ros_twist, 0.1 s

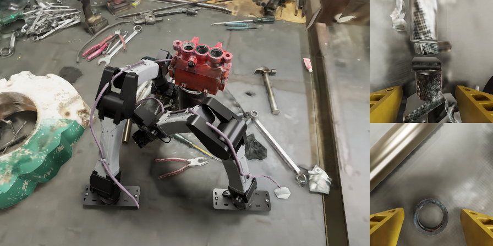R 252 135 20, 34 33 -88, 70 -71 0, 65. L 459 65 19, 20 -16 -97, -34 -94 8, 61. Camera -183 -32 854, 51 1 -86, 3 -100 0

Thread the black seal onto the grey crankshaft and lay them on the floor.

right_twist: {linear: {x: 0.000, y: 0.000, z: 0.000}, angular: {x: 0.00, y: 0.00, z: 0.00}}
right_gripper: {position: 0.060}
left_twist: {linear: {x: -0.001, y: -0.009, z: 0.002}, angular: {x: -0.05, y: 0.01, z: -0.01}}
left_gripper: {position: 0.056}
